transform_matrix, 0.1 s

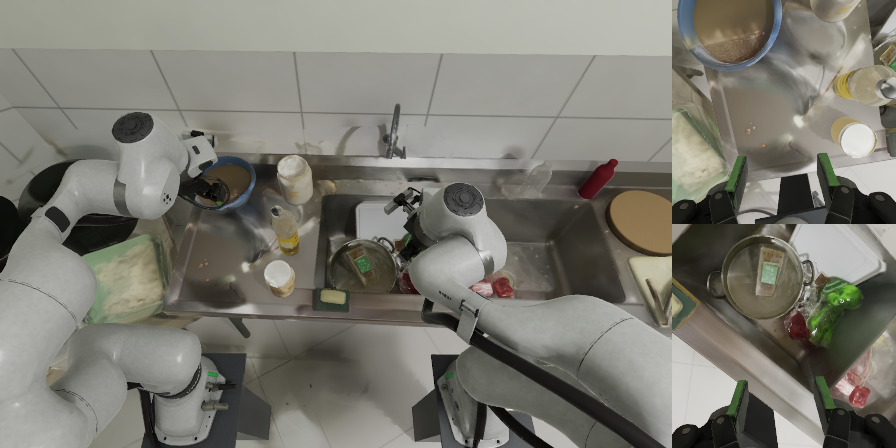R 287 -220 254, 24 8 -97, 66 -74 11, 62. L 377 310 348, 26 -1 -97, -19 -98 -4, 65. Camera -183 -40 1129, 53 2 -85, 1 -100 -2
right matrix: 0.708 0.663 0.241 0.287 0.667 -0.741 0.078 -0.220 0.230 0.106 -0.967 0.254; gripper: 0.062
left matrix: 0.947 -0.189 0.259 0.377 -0.194 -0.981 -0.009 0.310 0.256 -0.042 -0.966 0.348; gripper: 0.065

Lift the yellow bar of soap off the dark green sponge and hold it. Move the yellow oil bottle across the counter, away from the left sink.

right matrix: 0.632 0.751 0.190 0.282 0.751 -0.654 0.088 -0.178 0.190 0.087 -0.978 0.237
left matrix: 0.955 -0.214 0.206 0.383 -0.216 -0.976 -0.014 0.280 0.204 -0.031 -0.978 0.346; gripper: 0.066
